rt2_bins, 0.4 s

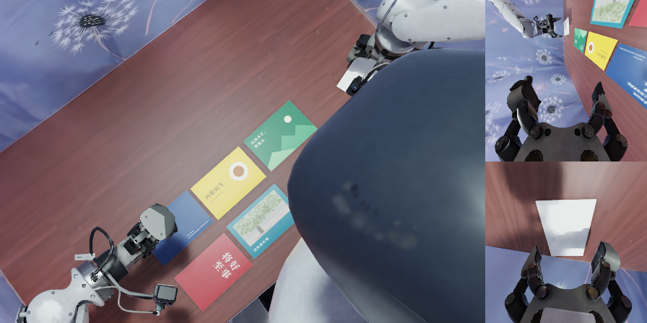R 277 -384 36, 1 0 -100, 97 24 1, 102. L 303 164 154, 0 -96 -26, -1 26 -96, 102. Camera 171 98 1064, 13 -12 -98, -67 -74 0

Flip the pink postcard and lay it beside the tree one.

0 127 127 108 128 128 128 39 128 128 128 128 128 128 38
